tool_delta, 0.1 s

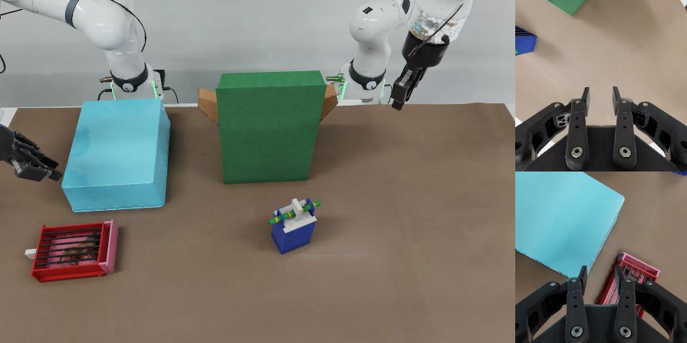R -438 689 500, 47 87 13, 53 -16 -84, 41. L 322 571 612, 0 100 0, 62 0 78, 34. Camera 889, 2 81 59, 100 -2 0

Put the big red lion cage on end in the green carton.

R464507515497511507499 L500500500500500500501
